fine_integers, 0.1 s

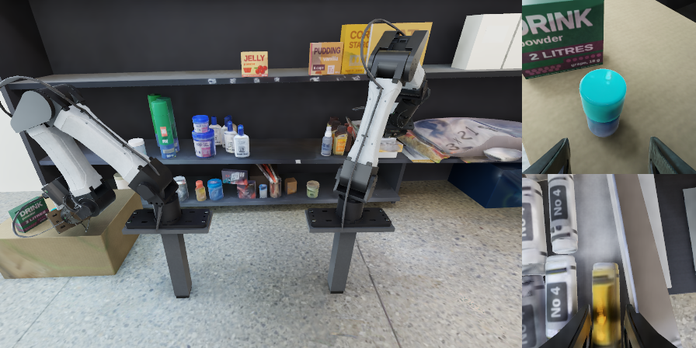R 397 -489 98, 56 -4 -83, -9 -100 -1, 23. L 122 600 -62, 50 72 -49, 84 -55 5, 51. Camera -556 -1 439, 89 -1 -46, -1 -100 0
39652,-48902,9768,29862,-1311,9102,2278,12186,59976,-6177,-20755,-11639,-12587,5059

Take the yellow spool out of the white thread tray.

40026,-48889,9567,29875,-1198,9125,880,12086,60517,-4594,-20274,-11290,-12817,5067
